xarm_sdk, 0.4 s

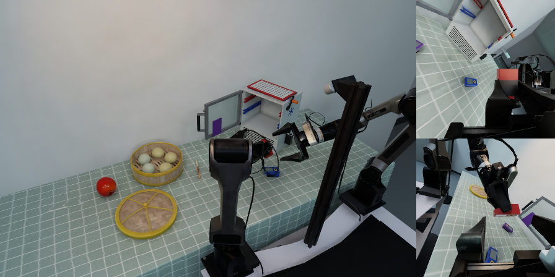R 211 -43 197, 33 91 -27, 87 -17 47, 97. L 234 12 189, 35 -89 -28, -50 -43 75, 34. Camera -441 580 841, 73 -37 -58, -45 -89 0
right.set_servo_cartesian([211.3, -43.5, 196.8, 119.8, -57.2, 134.4])
right.set_gripper_position(840)
left.set_servo_cartesian([233.6, 11.8, 188.8, 110.6, -36.9, 8.4])
left.set_gripper_position(294)

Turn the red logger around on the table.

right.set_servo_cartesian([226.5, -21.3, 187.1, 120.7, -56.9, 132.7])
right.set_gripper_position(850)
left.set_servo_cartesian([233.6, 11.8, 188.7, 110.6, -37.0, 8.3])
left.set_gripper_position(0)
